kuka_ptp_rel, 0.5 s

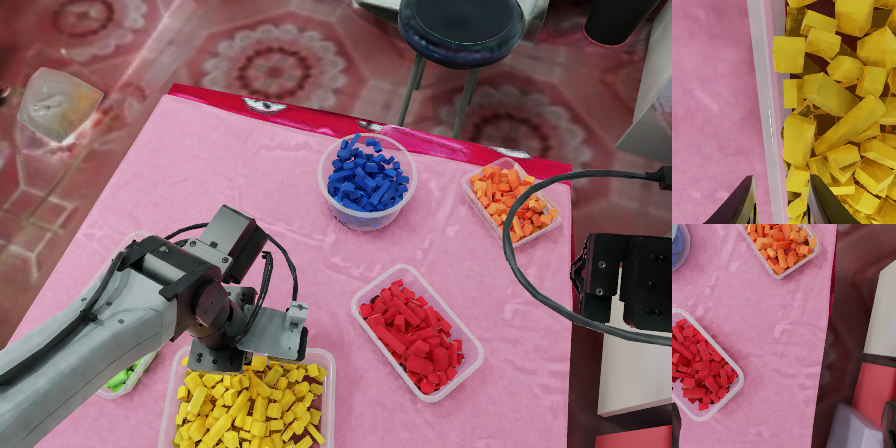R joints -12 78 98 -85 -5 -11, 276 -273 311, 45 -1 -89, 0 -100 0, 98. L joints -22 89 56 -56 8 67, 229 113 68, -3 -14 -99, -100 -1 3, 27. Camera 104 -23 702, 45 4 -89, 10 -100 0

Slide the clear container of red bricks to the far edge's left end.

L: PTP_REL {A1 -8.33, A2 12.57, A3 17.77, A4 -3.63, A5 -0.47, A6 -26.08}
L: GRIP(27.9)
